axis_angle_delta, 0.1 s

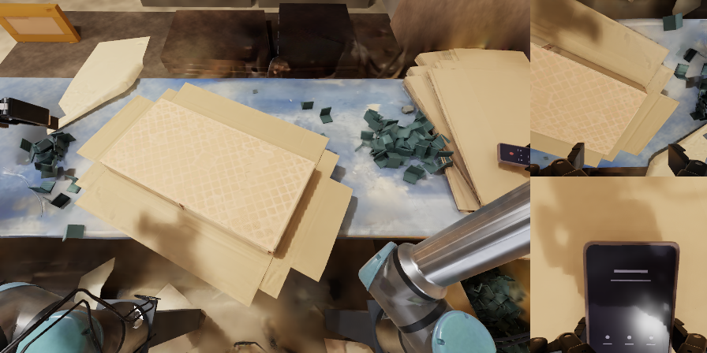R 482 -851 111, 0 0 -100, -92 39 0, 80. L 368 431 409, 45 0 -89, 3 100 1, 88. Camera 69 -3 758, 47 0 -88, 0 -100 1

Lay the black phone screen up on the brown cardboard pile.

right position: -1.1 -7.2 -0.9; rotation: 0.46 -0.40 -0.79 0.2; gripper: 5.5
